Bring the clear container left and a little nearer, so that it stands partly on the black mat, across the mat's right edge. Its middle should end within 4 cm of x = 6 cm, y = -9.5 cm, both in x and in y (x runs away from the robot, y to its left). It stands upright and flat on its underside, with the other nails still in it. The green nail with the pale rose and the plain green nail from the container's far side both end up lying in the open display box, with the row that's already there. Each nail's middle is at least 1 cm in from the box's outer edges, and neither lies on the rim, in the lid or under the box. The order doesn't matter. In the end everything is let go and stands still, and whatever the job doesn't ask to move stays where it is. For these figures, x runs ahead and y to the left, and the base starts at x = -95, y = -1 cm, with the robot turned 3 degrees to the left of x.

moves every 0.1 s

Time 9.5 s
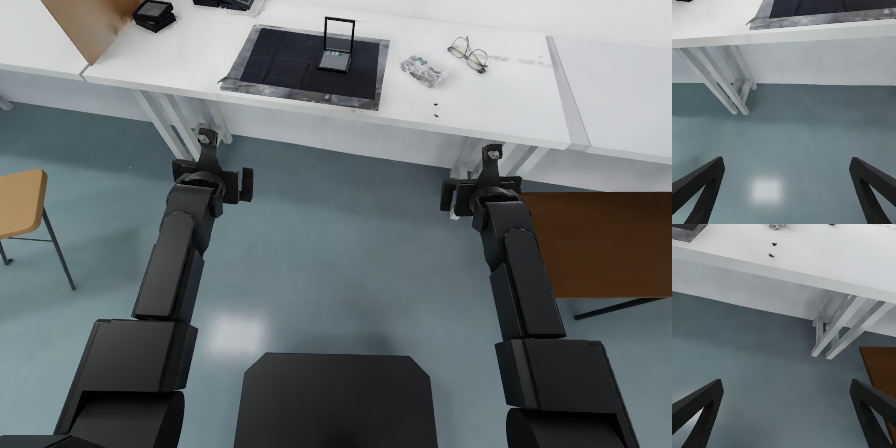C562 R575635347509556582599486498099e580609231 L442633352494555583599514498099e433608235

L503499502e500500502 B500500498
R502500501 L510494507501502498500e499499507
R502499501 L522486515503505496500e497498515
R502500501 L532477523505507496500e495495524
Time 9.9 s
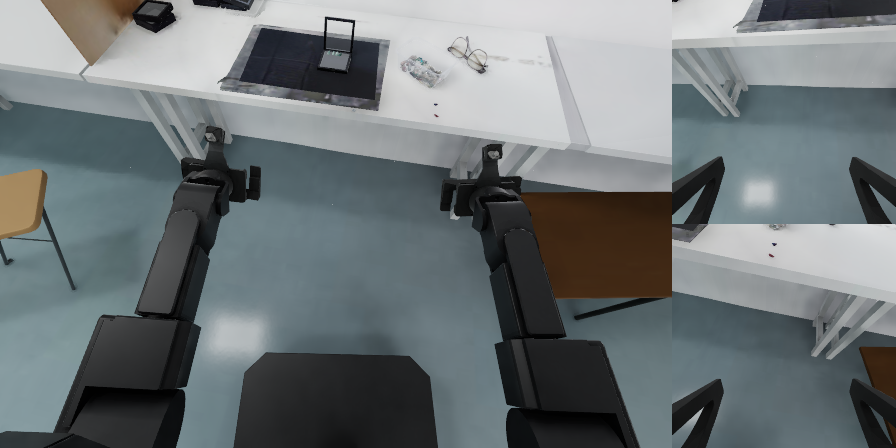C562 R575635347509556582599486498099e580609231 L449631354500555584599509494099e433608238

R502499501 L541468529506509495500e492492533
R502500501 L549465529505510494500e491489537
L555463527505512494500e491486541
L562462524505515494500e491483545
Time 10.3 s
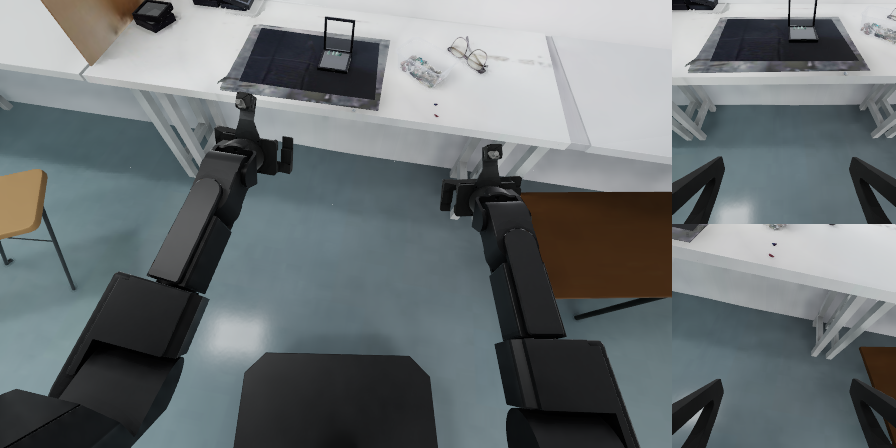C562 R575635347509556582599486498099e580609231 L467621362516549586598499482099e431605249

L564463519503516495500e490479547
L564467513501516496500e490475549
L562471507499516497500e490470550
L558479500497516499500e491467549
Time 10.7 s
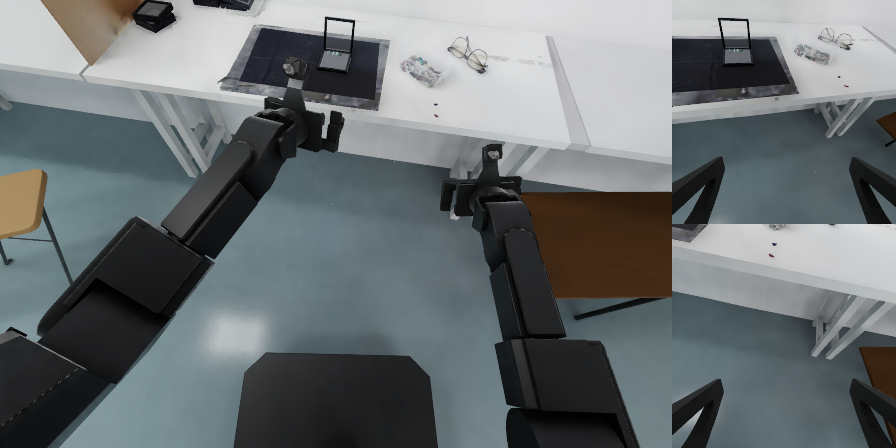C562 R575635347509556582599486498099e580609231 L497607366543547577590487458099e427594270

L551487495495515502500e491463547
L542495490493514505500e492460545
L531503487492513507500e492458542
L518511487491511509500e492457537
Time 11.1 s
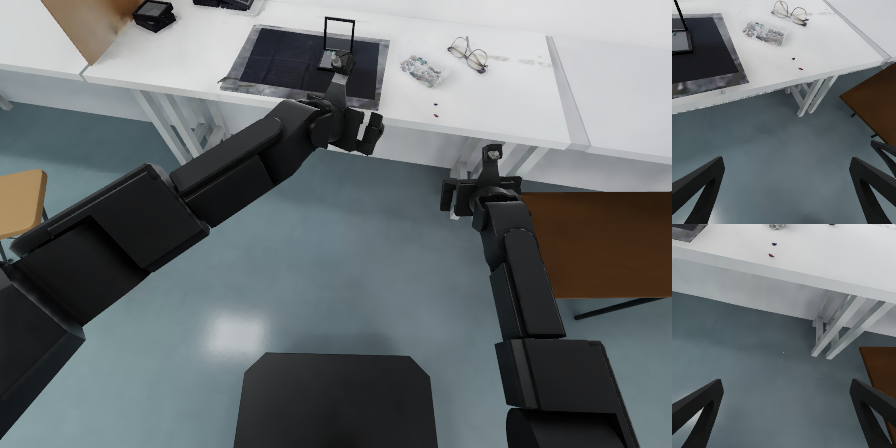C562 R575635347509556582599486498099e580609231 L515608360555558560581482443099e425579287

L505517487490508512500e493456534
L493521488489505514500e494455530
L482523489489503515500e494455526
L471524492490501515500e494457522
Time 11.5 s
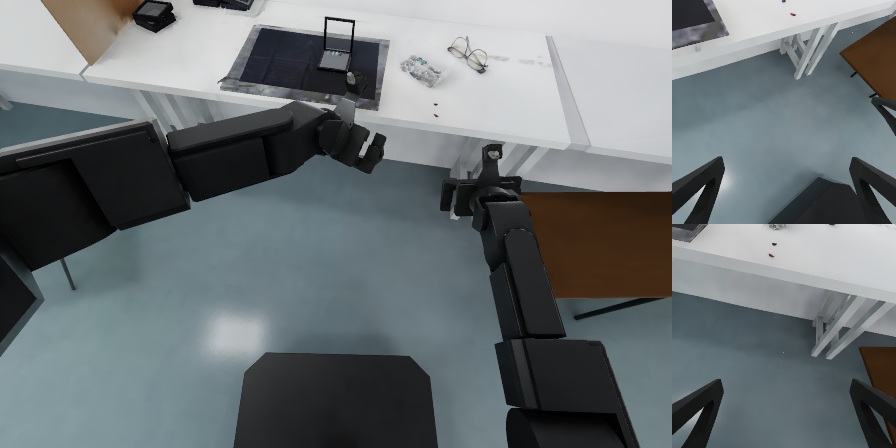C562 R575635347509556582599486498099e580609231 L513617352548576544579484441099e424562298

L463522495491499516500e494459518
L457520497491496516500e495462515
L455516498492495515500e496465512
L456513500494495513500e496469509
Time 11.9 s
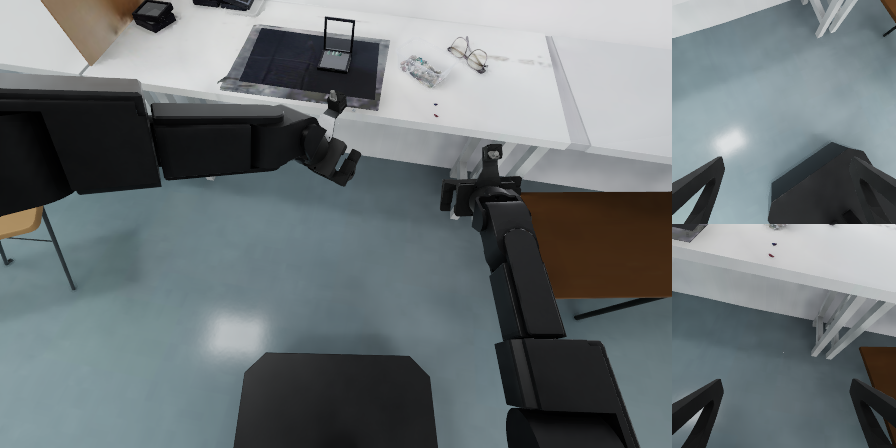C562 R575635347509556582599486498099e580609231 L499626349530589533584491447099e422549304

L458509501495495512500e496473507
L464505502496496510500e497478505
L473502503498496507500e497483503
L481500505500497505500e498490502
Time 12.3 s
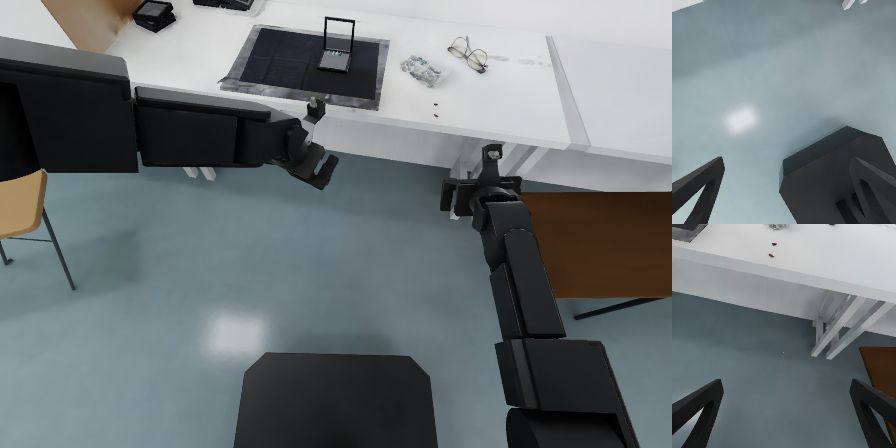C562 R575635347509556582599486498099e580609231 L487629347518594529587498451099e422542306

L490498504e498495501
L495497505
L496496505
L496496505
L496496505
L496496505
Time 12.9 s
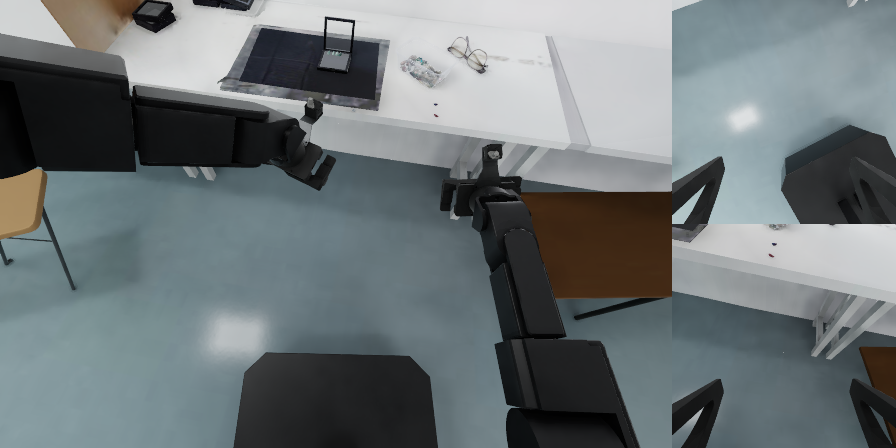C562 R575635347509556582599486498099e580609231 L486629348517594529588499452099e422541306

L496497504
L498499502
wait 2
B504497500
B508494500
B512492500
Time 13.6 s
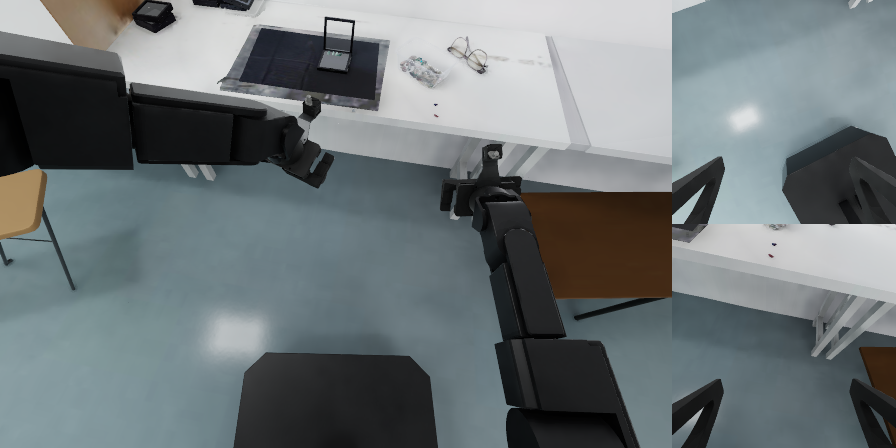C562 R576635348509556582599486498099e581609231 L486629349517594530588499452099e421541306

B516489500
B517488500
B518488500
B518488500
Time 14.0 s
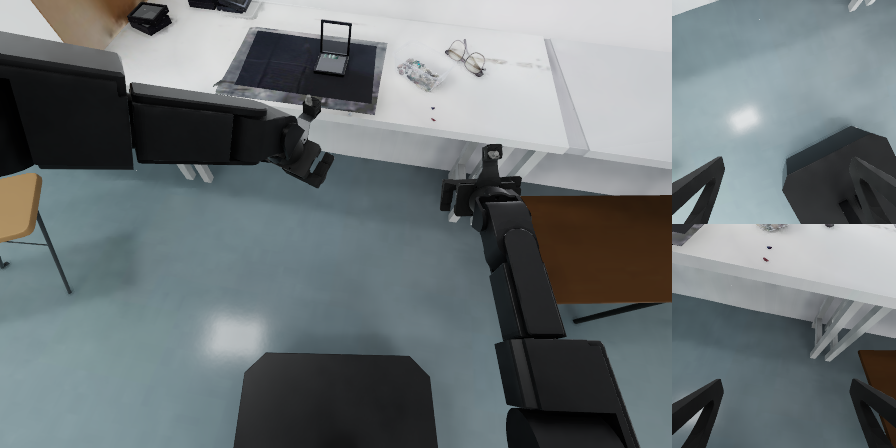C562 R577632349509556582599486498099e582606232 L487626350517594530588499452099e422538308

B517488500
B517488500
B517487500
B517487500
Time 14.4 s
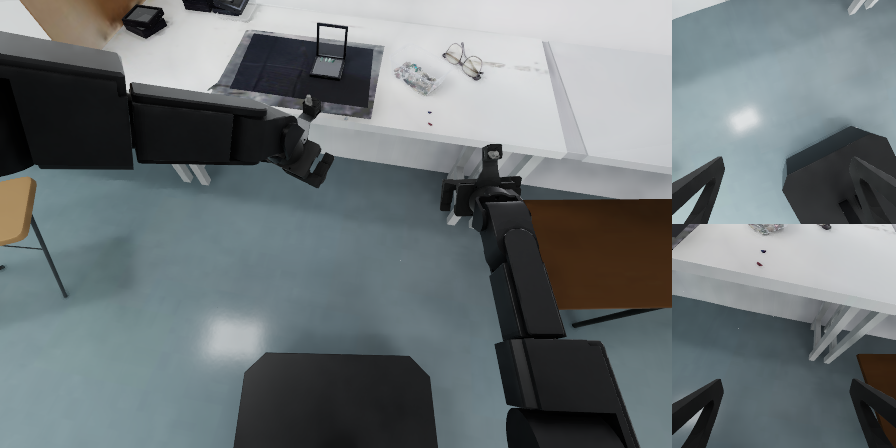C562 R573633346510556582599486497099e577607229 L483627348517594529587499451099e419539306

B517487500
B518488500
B518488500
B518488500
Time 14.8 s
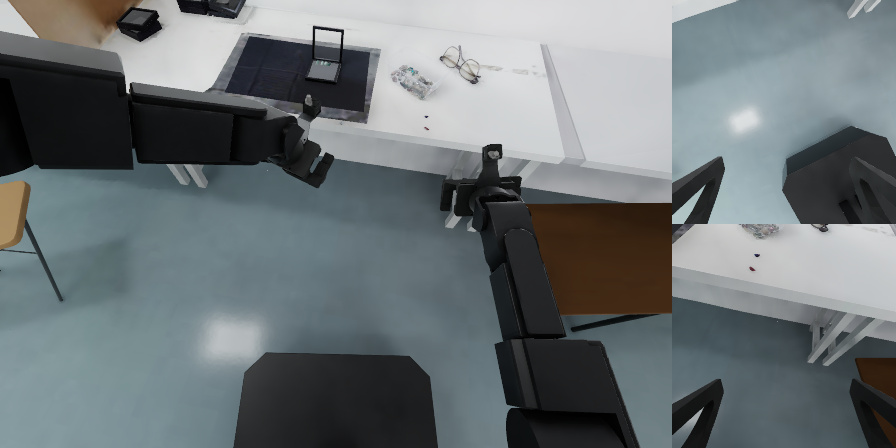C562 R577627348510556582599486497099e581601231 L487621350517594529587499451099e422533308

B517488500
B517488500
B517488500
B517488500
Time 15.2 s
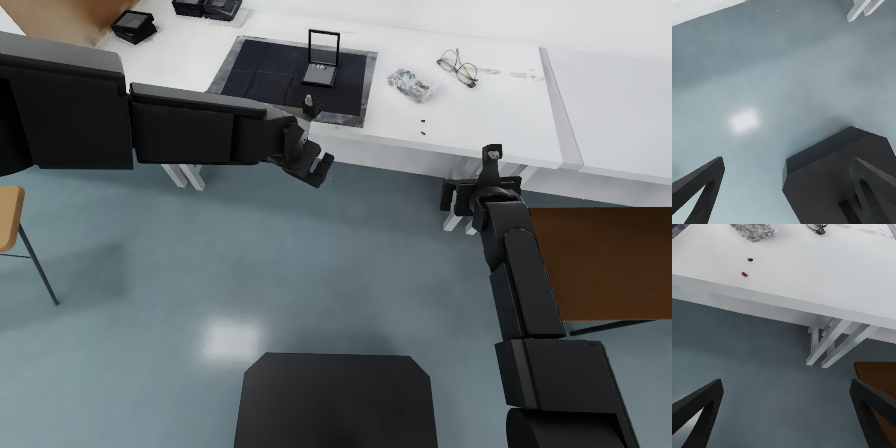C562 R574636346510556582599486497099e578610229 L484630347517594529588499452099e420541305

B517487500
B517487500
B517487500
B517488500
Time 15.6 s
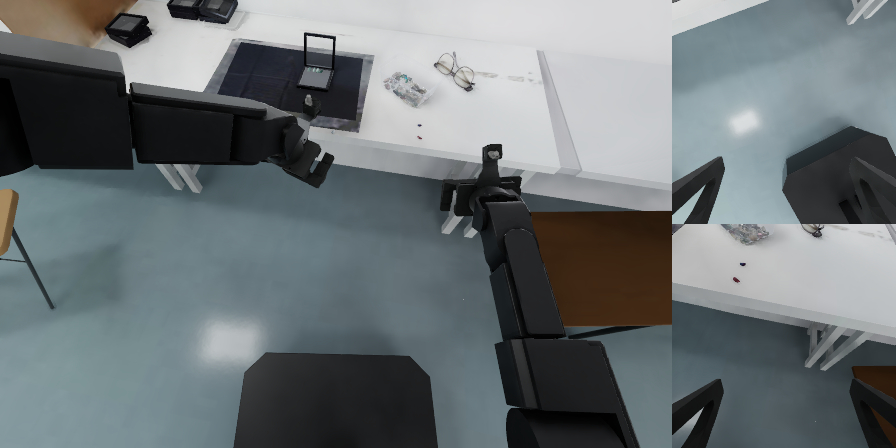C562 R571632345511556582599486497099e574606228 L481626347517594529587499451099e416537305

B517488500
B517488500
B517488500
B518488500
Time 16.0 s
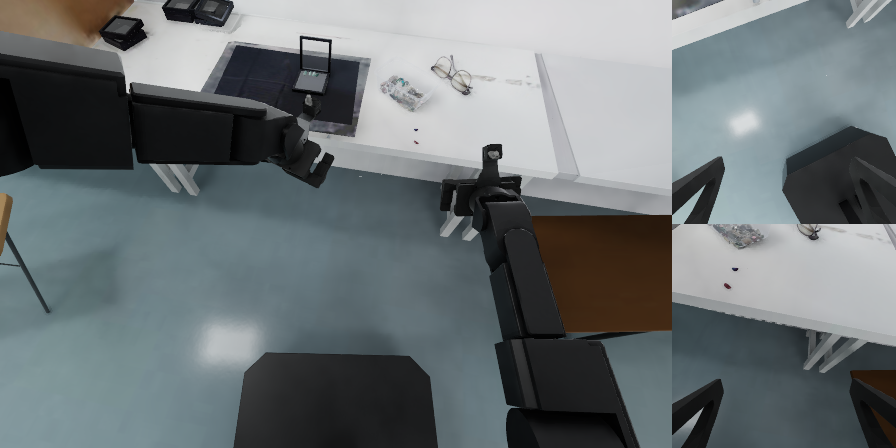C562 R576631347509556582599486498099e580605230 L485624348517594530588499452099e421536305

B518488500
B518488500
B517487500
B517487500
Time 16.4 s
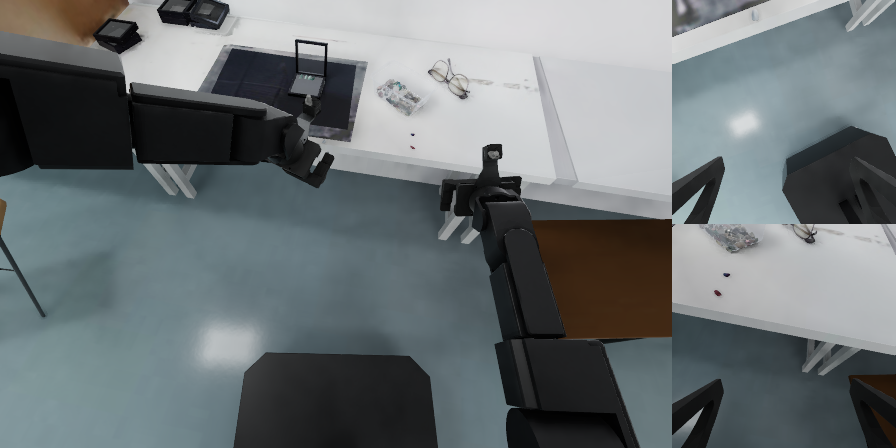C561 R576631351510556582599486497099e580605234 L486625353517594529587499452099e422537310

B517487500
B517488500
B517488500
B517488500
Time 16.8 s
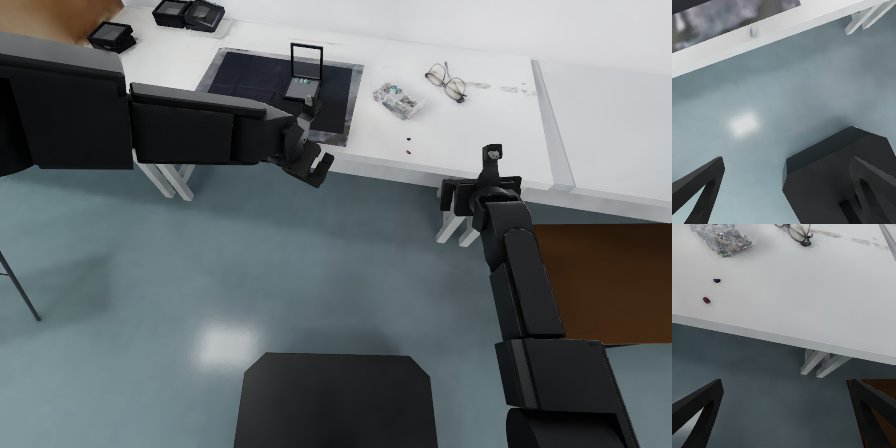C561 R579631352511556582599486496099e582605235 L489624354517594529587499451099e424536313

B517488500
B517488500
B518488500
B518488500
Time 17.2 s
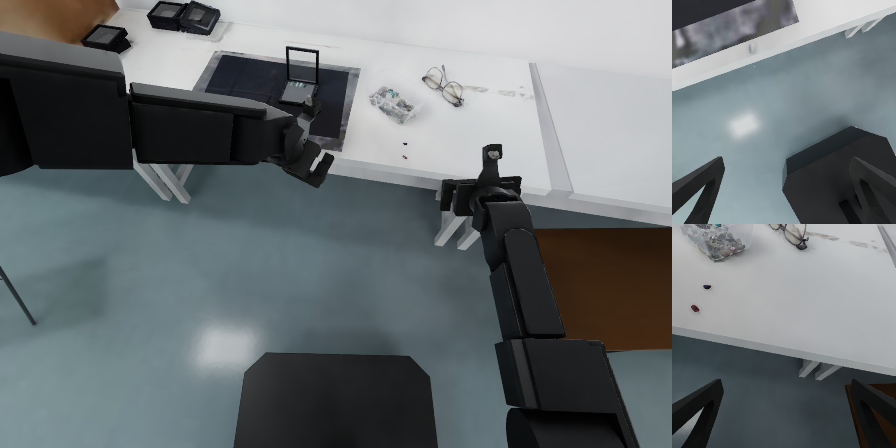C562 R576631347510556582599486497099e580606230 L486625349517594529587499452099e421537307

B518487500
B517487500
B517487500
B517488500
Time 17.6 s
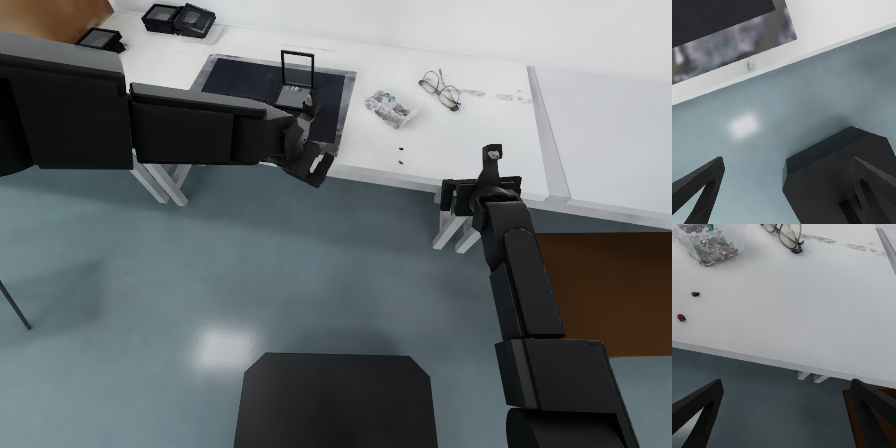C562 R577631344511556582599486496099e580605227 L487625346517594529587499451099e422537305

B517488500
B517488500
B517488500
B517488500
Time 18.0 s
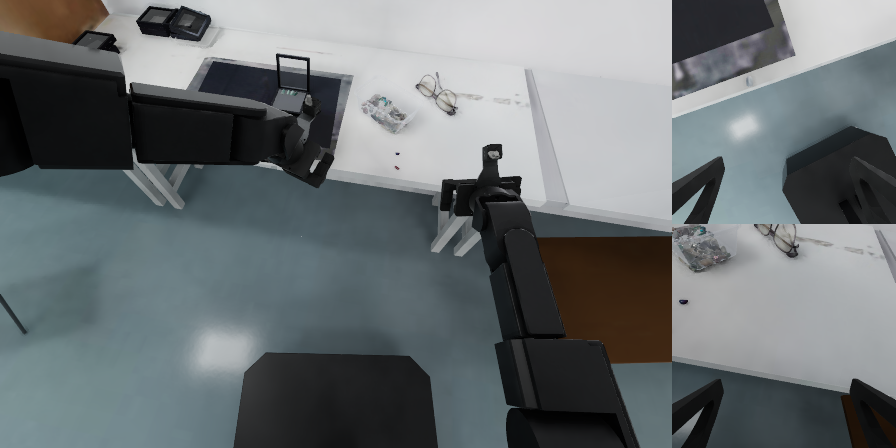C562 R576633350510556582599486498099e580607233 L485627351517594530588499452099e421539308

B518488500
B518487500
B518487500
B517487500
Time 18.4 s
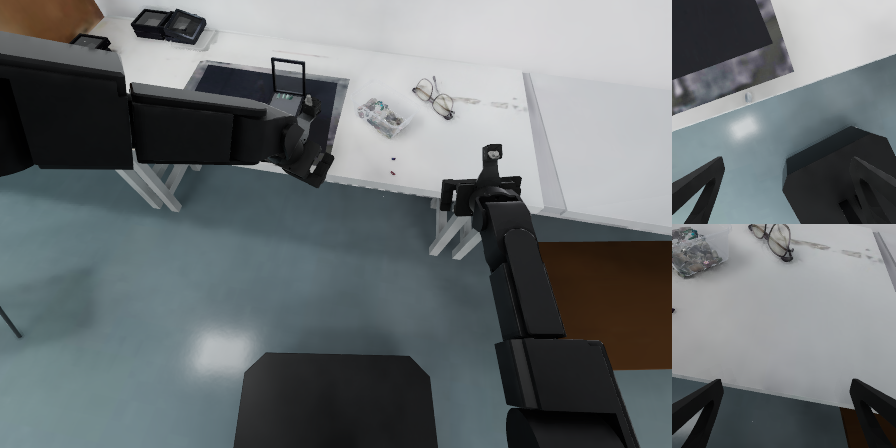C562 R577631352509556582599486499099e583605235 L487625352517594530588499453099e423537309

B517487500
B517488500
B517488500
B517488500
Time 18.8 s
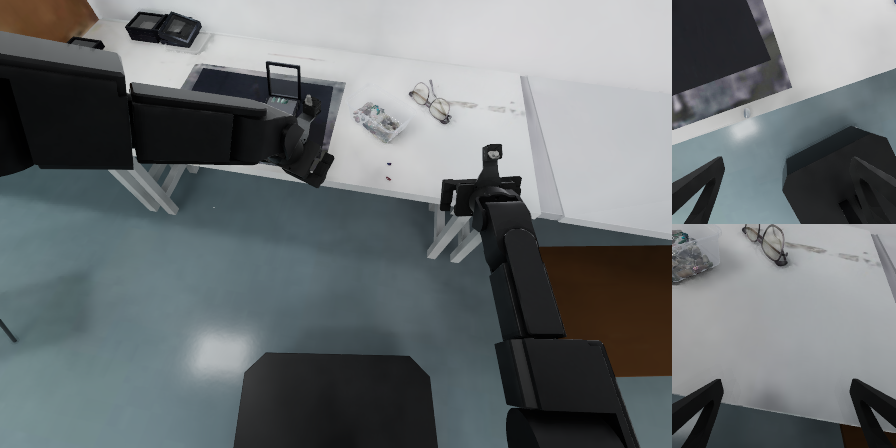C562 R575633345510556582599486497099e579607228 L485627346517594529587499451099e420539304

B517488500
B517488500
B517488500
B517488500
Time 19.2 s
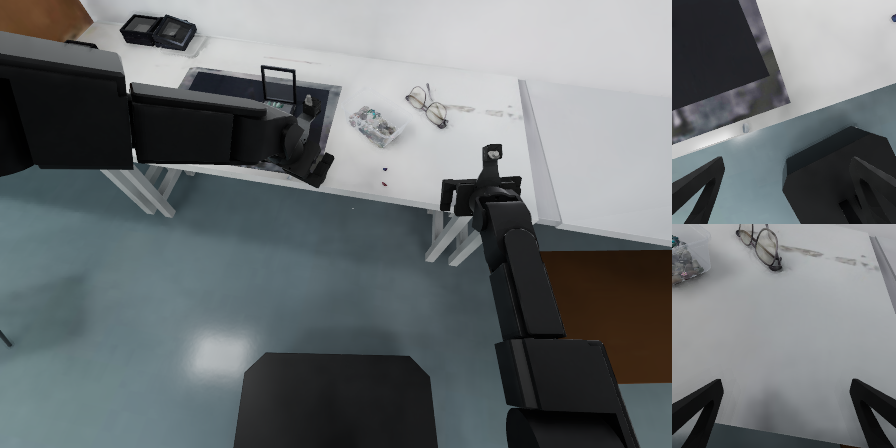C562 R576633348510556582599486498099e581607232 L486627350517594530588499452099e422539307

B518488500
B518487500
B518487500
B518487500
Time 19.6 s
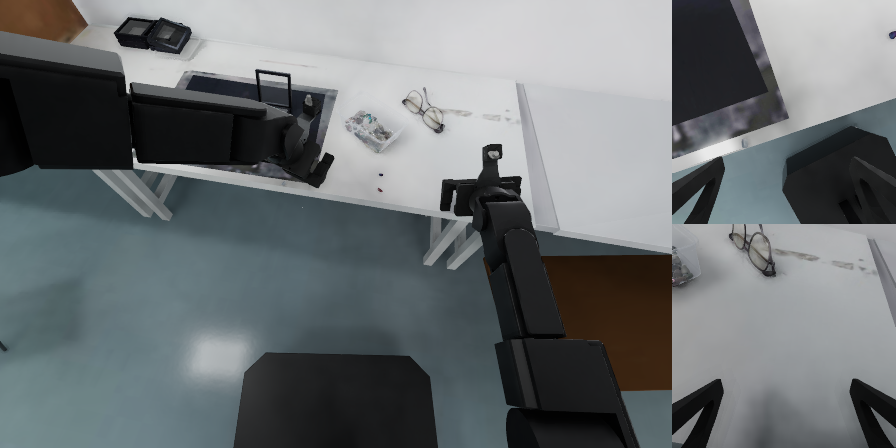C562 R574635345510556582599486497099e578609228 L484628347517594529587499452099e419540305

B517487500
B517488500
B517488500
B517488500
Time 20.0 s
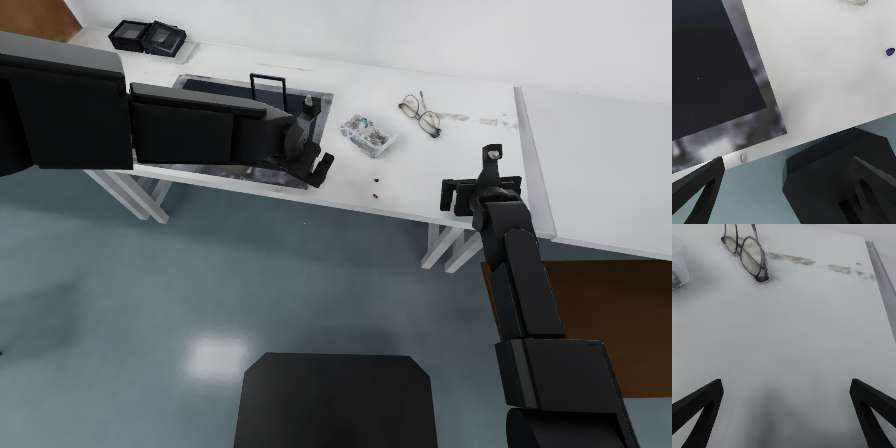C562 R573634344512556582599486495099e574608227 L483627348518594529586499449099e418539307

B517488500
B517488500
B517488500
B517488500
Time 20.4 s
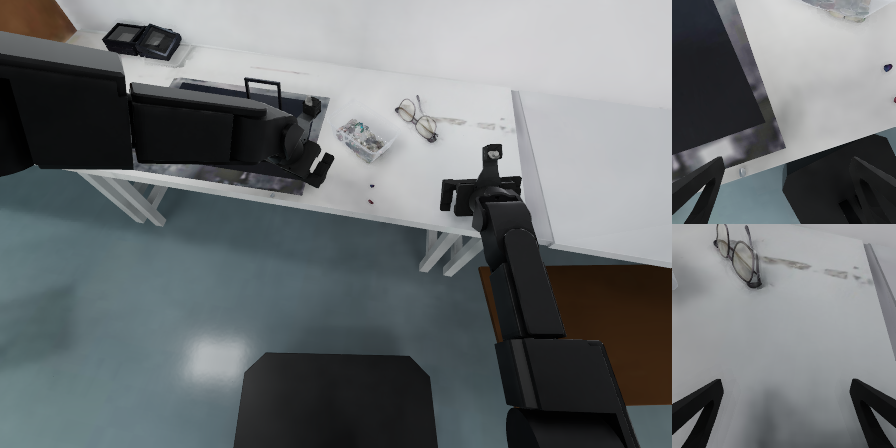C562 R575634346510556582599486497099e579608230 L485628348517594529587499451099e420540306

B517488500
B518487500
B518487500
B518487500
